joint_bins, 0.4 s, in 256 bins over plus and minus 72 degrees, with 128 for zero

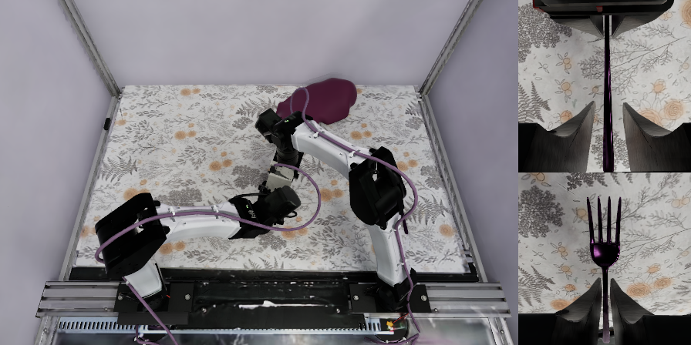R joints 39 123 104 -67 8 59, 316 -39 85, 15 -6 -99, -34 -94 1, 7. L joints -65 95 54 -10 -32 -33, 239 -11 88, 72 -25 -65, -34 -94 -1, 27. Camera -175 25 969, 51 1 -86, 0 -100 -1

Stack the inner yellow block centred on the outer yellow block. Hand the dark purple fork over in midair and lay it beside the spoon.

128 128 128 128 128 128 0 127 121 131 117 128 127 86
